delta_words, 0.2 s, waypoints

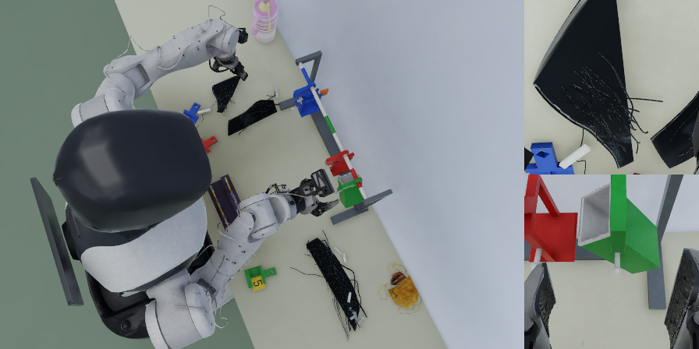R 202 1035 222, 84 41 36, 38 3 -92, 71. L -106 1239 724, 8 99 6, 89 -5 -46, 101. Camera 1330, 1 97 25, 100 -1 0

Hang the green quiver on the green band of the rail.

R right 0 tipaway 0 close 1 L left 5 down 6 away 4 tipnear 1 ccw 2 tipleft 2 close 1
